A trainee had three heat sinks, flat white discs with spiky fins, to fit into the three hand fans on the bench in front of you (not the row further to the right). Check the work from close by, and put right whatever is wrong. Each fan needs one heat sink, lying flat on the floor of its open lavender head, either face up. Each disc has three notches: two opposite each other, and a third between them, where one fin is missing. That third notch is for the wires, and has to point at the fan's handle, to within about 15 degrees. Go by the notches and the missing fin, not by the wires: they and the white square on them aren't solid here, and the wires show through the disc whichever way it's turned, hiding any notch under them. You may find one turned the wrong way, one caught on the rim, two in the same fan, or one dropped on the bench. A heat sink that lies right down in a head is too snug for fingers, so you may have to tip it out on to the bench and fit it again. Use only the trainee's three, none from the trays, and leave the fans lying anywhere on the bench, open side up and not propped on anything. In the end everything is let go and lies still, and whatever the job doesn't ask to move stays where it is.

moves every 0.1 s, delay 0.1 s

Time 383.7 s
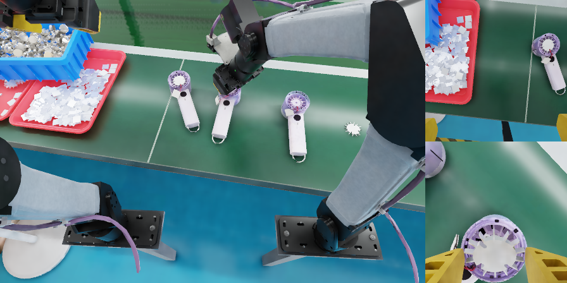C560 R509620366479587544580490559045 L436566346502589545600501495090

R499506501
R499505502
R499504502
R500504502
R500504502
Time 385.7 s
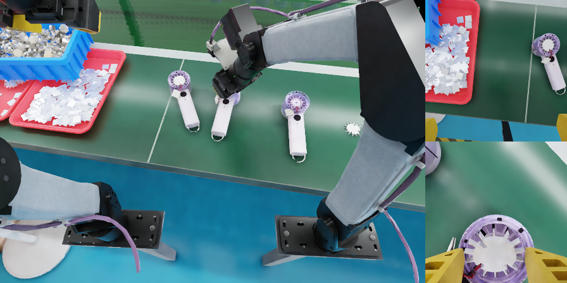C560 R509624367478586546580489558045 L436566346502589545600501495090

R505502492497500499500
R505502492497500499500
R505502492497500499500
R504502492497500499500
R503502494497500498500
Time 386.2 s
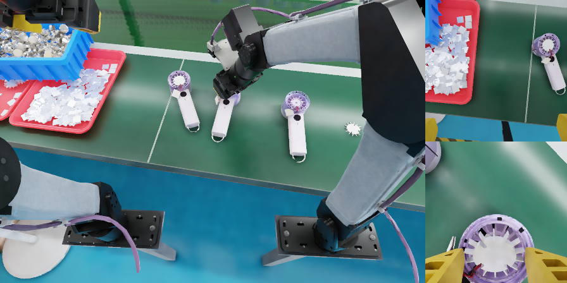C560 R509624366478586546580490559045 L436566346502589545600501495090

R503501495
R503500496
R503500497
R502501498
hold
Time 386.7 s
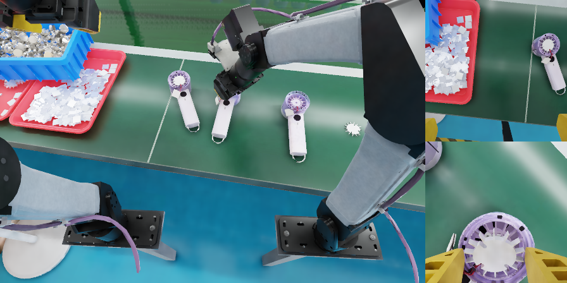C560 R510624365478586545580490559045 L436566346502589545600501495090

hold
hold
R500501499500500500514
R500501499500500500510
R500500500500500500506
hold
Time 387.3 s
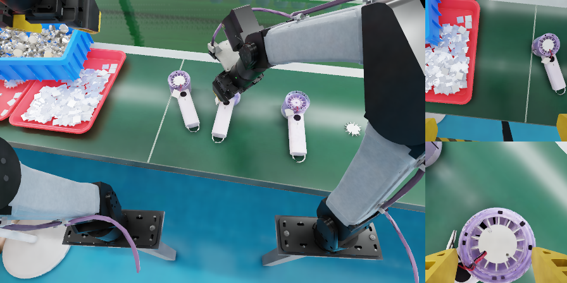C560 R510624365478587544580490559056 L436566346502589545600501495090

hold
hold
R499494501
R499488500
R503475496500499500500
R507460495
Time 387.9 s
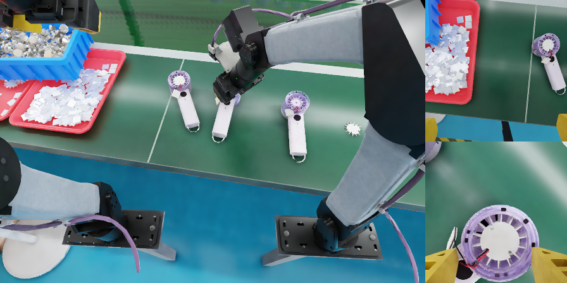C560 R511625362481590540580491559056 L436566346502589545600501495090

R517457497502497500500
R527460500503496501500
R533468500502495501500
R533476499501493501500
R531481496500491501500
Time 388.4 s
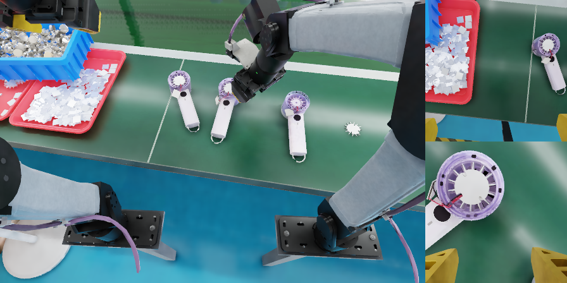C560 R526618357487594533579490561056 L436566346502589545600501495090

R530484495500490501500
R531486494500490501506
R532488494500490501506
R532490493500490500500
R533491492500490500500
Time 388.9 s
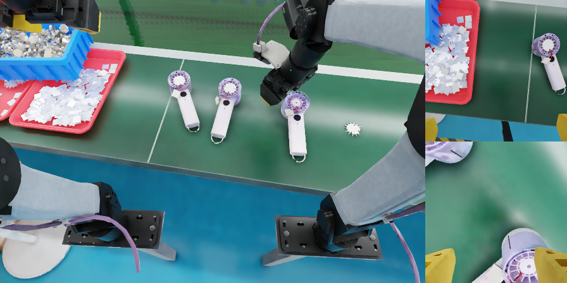C560 R543617353489596524575492566061 L436566346502589545600501495090

R533492492500489500500
R533492492500490500500
R534493492500490499505
R534492493500489499505
R535492494500489499500
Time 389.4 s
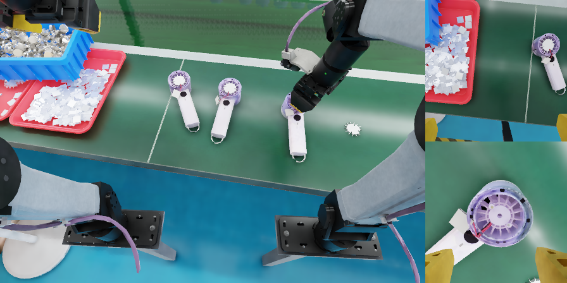C560 R560618346492599514570496572065 L436566346502589545600501495090

R536492496500490498500
R537493498500490498500
R538493501500490497500
R541500501499490496500
R542506500498490495500
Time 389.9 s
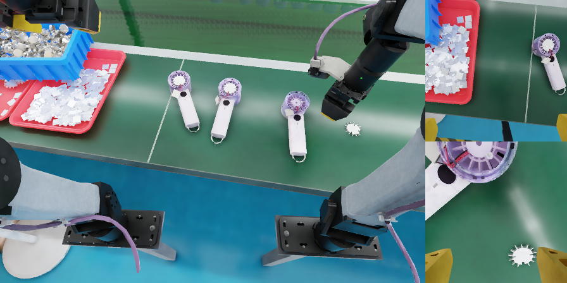C560 R574618341493599507564499576065 L436566346502589545600501495090

R540508500498491494500
R530505504500492495500
R525506507501493495506
R522507509502494496506
R521509510502495496500
